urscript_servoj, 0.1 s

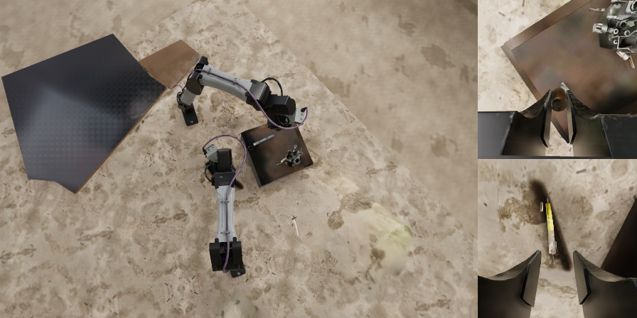R joints 75 101 79 -42 -14 -29, 81 -12 120, -12 46 -88, 96 29 2, 46. L joints -40 117 114 -51 -5 -9, 389 80 203, 51 -32 -80, -50 -87 3, 19. Camera 106 -180 1070, 7 20 -98, 95 -32 0
servoj([1.3055, 1.7690, 1.3709, -0.7365, -0.2415, -0.5101]) # right
rq_move(119) # right
servoj([-0.7069, 2.0336, 1.9906, -0.8837, -0.0858, -0.1654]) # left
rq_move(198) # left

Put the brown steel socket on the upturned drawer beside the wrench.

servoj([1.3177, 1.7714, 1.3513, -0.7311, -0.2799, -0.5387]) # right
rq_move(122) # right
servoj([-0.6642, 2.2430, 2.2743, -1.0071, -0.1300, -0.2287]) # left
rq_move(255) # left
